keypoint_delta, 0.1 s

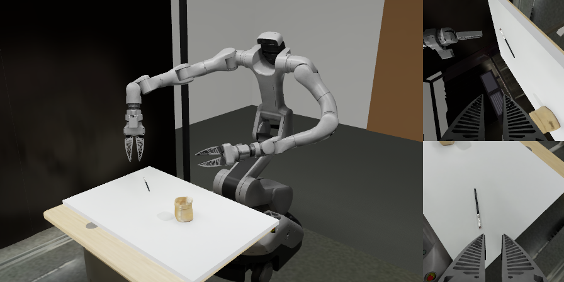R -376 748 1802, 2 94 -34, -99 -3 -14, 35. L -53 701 1679, -93 1 -36, 18 88 -44, 38. Base. Camera 847, 0 34 94, 100 0 0

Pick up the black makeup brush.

R500500500504500501496500500 L500500500501504498499496502 B510498502
